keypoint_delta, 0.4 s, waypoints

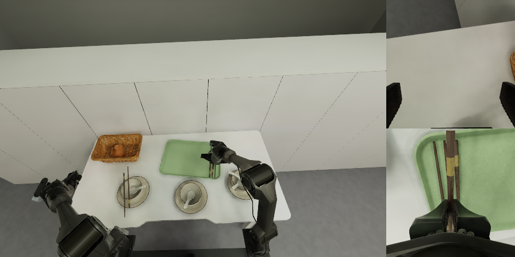R 97 903 507, -4 97 26, -98 -10 19, 5. L -588 777 292, -39 87 32, 21 -25 94, 99. Camera 987, -2 76 65, 100 3 0

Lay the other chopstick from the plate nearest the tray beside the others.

R471523521506499503516502499 L500500500501501500500500500
